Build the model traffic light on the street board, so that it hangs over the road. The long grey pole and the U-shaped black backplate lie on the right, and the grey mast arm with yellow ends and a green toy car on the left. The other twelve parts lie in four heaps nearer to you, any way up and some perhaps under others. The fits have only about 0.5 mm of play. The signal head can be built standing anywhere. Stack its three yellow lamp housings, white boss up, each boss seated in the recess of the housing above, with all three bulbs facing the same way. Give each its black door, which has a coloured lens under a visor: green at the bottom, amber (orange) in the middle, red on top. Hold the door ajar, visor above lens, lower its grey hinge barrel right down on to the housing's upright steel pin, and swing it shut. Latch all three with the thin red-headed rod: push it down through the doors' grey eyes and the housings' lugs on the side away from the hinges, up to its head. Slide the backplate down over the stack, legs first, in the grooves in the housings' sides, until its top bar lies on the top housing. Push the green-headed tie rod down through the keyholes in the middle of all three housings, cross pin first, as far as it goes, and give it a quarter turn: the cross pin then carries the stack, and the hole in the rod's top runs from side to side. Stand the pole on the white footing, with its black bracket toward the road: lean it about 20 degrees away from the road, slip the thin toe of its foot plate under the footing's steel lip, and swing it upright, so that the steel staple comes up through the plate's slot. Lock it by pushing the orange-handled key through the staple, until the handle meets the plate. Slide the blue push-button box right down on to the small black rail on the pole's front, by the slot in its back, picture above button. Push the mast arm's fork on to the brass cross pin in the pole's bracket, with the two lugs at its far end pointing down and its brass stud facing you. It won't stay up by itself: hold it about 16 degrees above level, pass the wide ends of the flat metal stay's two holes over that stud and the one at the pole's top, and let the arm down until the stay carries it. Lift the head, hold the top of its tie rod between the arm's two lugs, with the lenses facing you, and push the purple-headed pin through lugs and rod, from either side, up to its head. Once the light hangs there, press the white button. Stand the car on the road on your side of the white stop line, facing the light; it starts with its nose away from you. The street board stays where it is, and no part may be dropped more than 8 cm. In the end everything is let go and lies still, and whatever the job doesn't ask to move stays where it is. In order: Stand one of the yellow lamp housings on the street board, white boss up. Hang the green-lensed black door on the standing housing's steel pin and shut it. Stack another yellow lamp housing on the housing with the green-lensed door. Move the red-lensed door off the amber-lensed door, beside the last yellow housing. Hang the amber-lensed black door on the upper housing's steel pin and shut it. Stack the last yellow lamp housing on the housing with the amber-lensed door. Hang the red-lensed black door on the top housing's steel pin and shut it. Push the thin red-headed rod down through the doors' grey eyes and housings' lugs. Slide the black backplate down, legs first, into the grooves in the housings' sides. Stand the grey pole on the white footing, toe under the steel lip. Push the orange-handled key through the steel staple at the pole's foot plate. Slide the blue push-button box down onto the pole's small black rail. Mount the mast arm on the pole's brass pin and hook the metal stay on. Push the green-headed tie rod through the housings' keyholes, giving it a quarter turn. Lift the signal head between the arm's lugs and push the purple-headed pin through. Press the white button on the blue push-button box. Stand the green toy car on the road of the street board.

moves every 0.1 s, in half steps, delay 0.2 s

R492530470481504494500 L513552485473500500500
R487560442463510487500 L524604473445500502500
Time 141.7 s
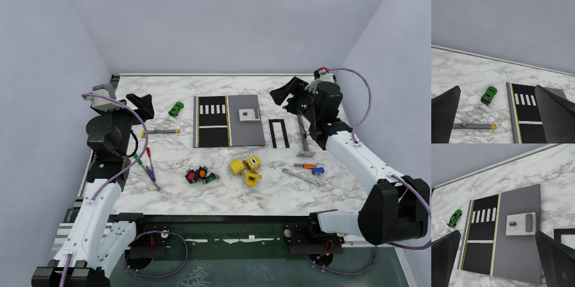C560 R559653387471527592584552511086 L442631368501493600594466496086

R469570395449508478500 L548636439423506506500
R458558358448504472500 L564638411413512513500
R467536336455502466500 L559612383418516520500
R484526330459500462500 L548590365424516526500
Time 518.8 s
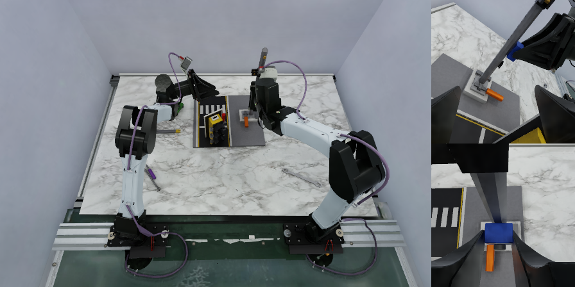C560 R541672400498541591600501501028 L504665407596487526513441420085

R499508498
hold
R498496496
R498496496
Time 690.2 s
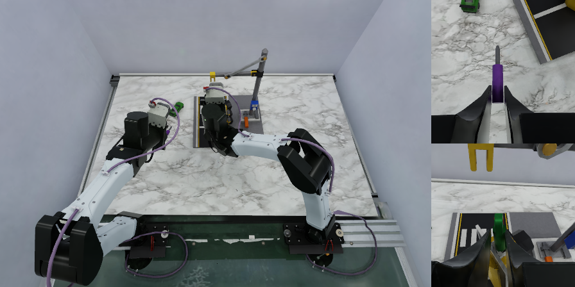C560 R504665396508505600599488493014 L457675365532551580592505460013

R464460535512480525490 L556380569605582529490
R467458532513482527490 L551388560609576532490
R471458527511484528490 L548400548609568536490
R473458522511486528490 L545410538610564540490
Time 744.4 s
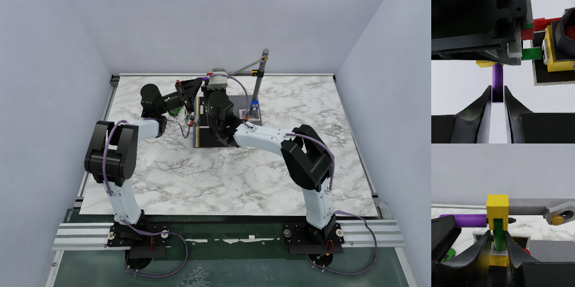C560 R499653401495494600600499505014 L491649398592491538502598519013

L504502500
hold
hold
L504502500
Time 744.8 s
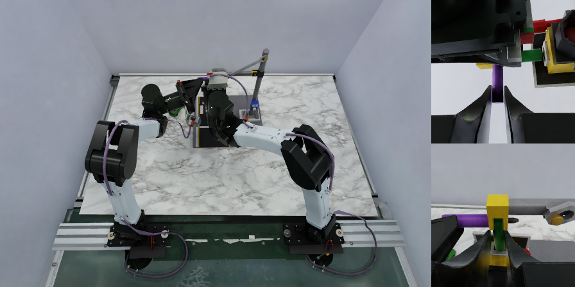C560 R499653401495494600600499505014 L492649398592491538501598520013

L504500500
L506502499
L506500499
L506502499
L504502500
L504500500
L506500499
L506500499
L504500500
L504500500
L504502500
L504502500
L504500500
L504500500
L504502500
L504502498
L502500499498500501524
L500500500500500500524
L500500500500502500522
L483508506
L469514510494494501500
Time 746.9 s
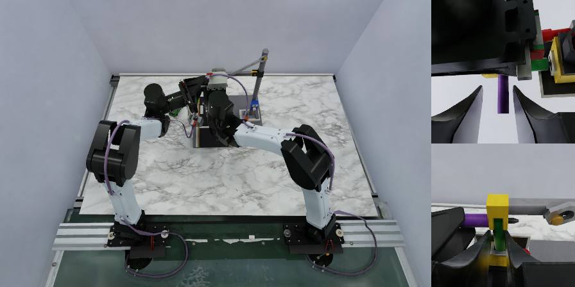C560 R499653401494495600600499506014 L497647397593489534503597523035

L468514511494494501500
L454512502495496503500
L443510492496498502500
L430510485
L431508471
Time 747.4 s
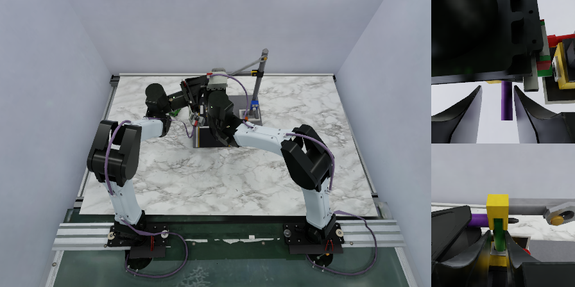C560 R499653401494495600600499506014 L494647398593490536502597523035

L433504468494500501500
L433494468496498500500
L451488473
L469492477
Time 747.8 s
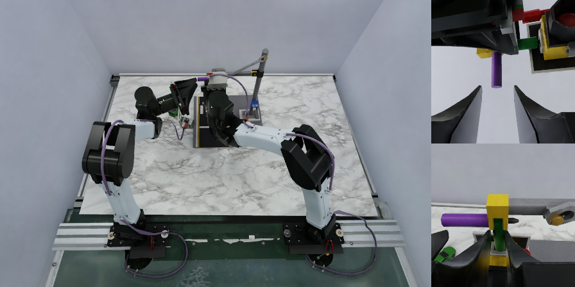C560 R499653401494495600600499506014 L484649396592491537501598522035

L487498482
L490502485493502499500
L489502486493500499500
L489502486493500499500
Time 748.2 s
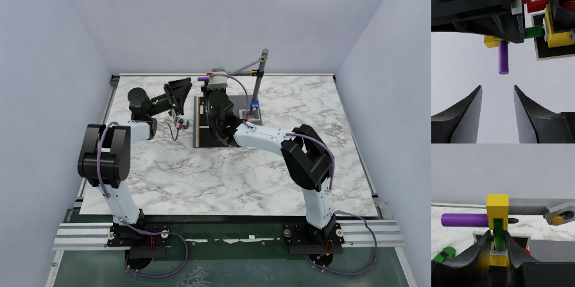C560 R499653401494495600600499506014 L482648395592490537501597524035

L488500490495500498500
L490498494
L493500499
L497504499
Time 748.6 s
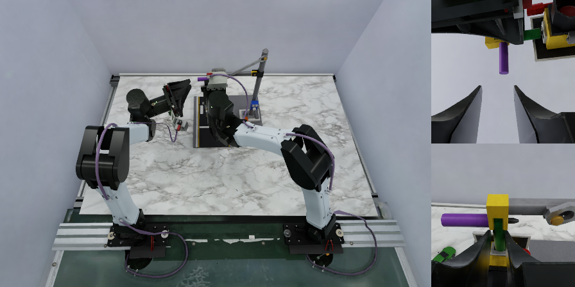C560 R499653401494495600600499506014 L481648394592491537501598521035

hold
hold
hold
R500500500
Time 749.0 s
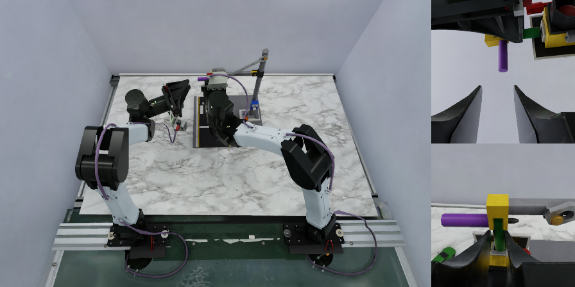C560 R499653402495494600600499505014 L481648393592491537502598521035

R500502500
hold
R500504500
R500504500500500500514
R499504498500500500512
R499504498500500500511
R497514499
R496516497496496495500
